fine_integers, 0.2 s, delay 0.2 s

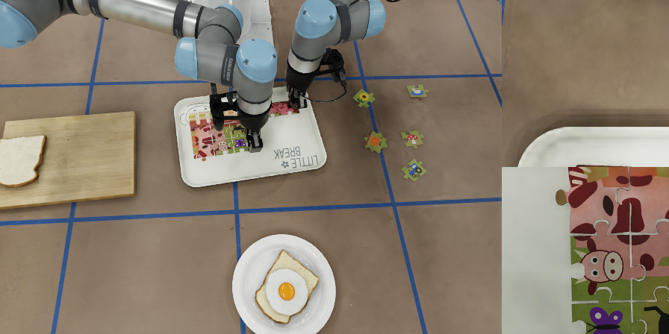R 413 36 22, 0 0 -100, -100 -9 0, 51. L 303 163 17, 0 0 -100, 99 11 0, 0. Camera 852 -40 828, -41 8 -91, 8 100 5
41305,3599,2234,23187,-21114,19,5125,30277,16285,1724,20928,23418,-27,0

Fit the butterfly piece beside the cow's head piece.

41322,3620,7264,23188,-21101,33,11,30308,16510,1623,20946,23459,21,0
